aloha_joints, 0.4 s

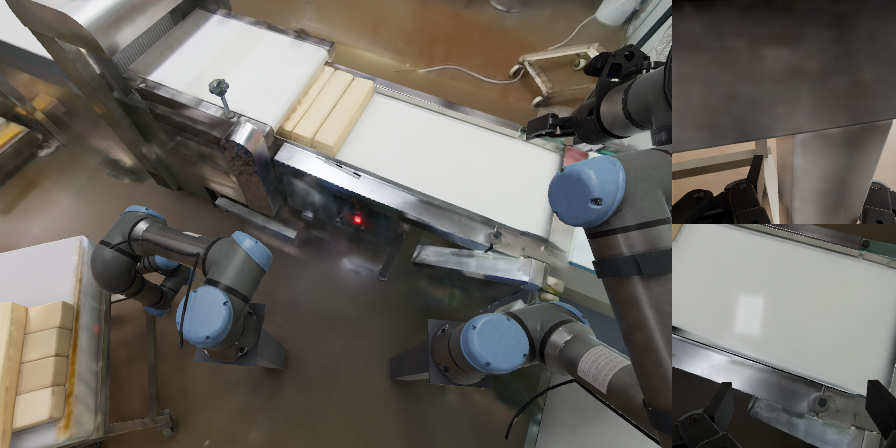R joints -73 -53 -112 -77 82 15, 368 -371 427, 49 0 -87, -1 -100 -1, 88. L joints -18 -199 -67 63 114 -11, 234 956 -365, -13 92 -36, 99 15 0, 53. Camera -119 29 920, 46 2 -89, 9 -100 2
[-0.310, -3.471, -1.170, 1.096, 1.994, -0.190, 0.60, -1.273, -0.924, -1.954, -1.338, 1.429, 0.262, 1.00]

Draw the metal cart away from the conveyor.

[-0.291, -3.472, -1.138, 1.063, 2.000, -0.187, 0.59, -1.273, -0.924, -1.954, -1.338, 1.429, 0.262, 1.00]
